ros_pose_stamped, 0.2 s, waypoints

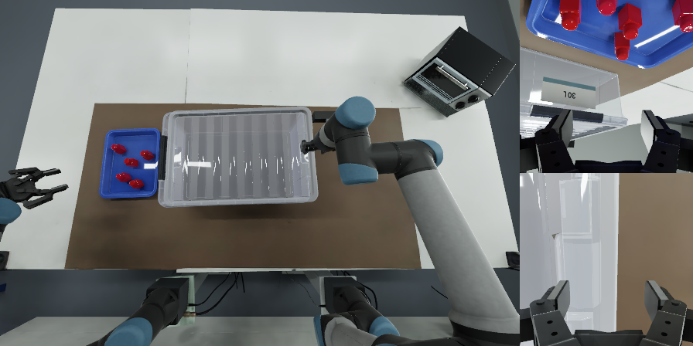R 633 -215 211, -1 1 -100, 3 -100 -1, 59. L 516 686 238, 46 -69 -57, 83 56 -1, 55. Camera 434 7 863, 17 -2 -99, 0 -100 2
right_pose: {position: {x: 0.6330, y: -0.2150, z: 0.2113}, orientation: {x: -1.000, y: -0.016, z: 0.004, w: 0.003}}
right_gripper: {position: 0.0594}
left_pose: {position: {x: 0.5159, y: 0.6860, z: 0.2379}, orientation: {x: 0.415, y: 0.782, z: -0.222, w: 0.409}}
left_gripper: {position: 0.0551}

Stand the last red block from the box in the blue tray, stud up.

right_pose: {position: {x: 0.6333, y: -0.2150, z: 0.2290}, orientation: {x: -1.000, y: -0.016, z: 0.001, w: 0.003}}
right_gripper: {position: 0.0676}
left_pose: {position: {x: 0.5158, y: 0.6860, z: 0.2381}, orientation: {x: 0.415, y: 0.782, z: -0.221, w: 0.409}}
left_gripper: {position: 0.0549}
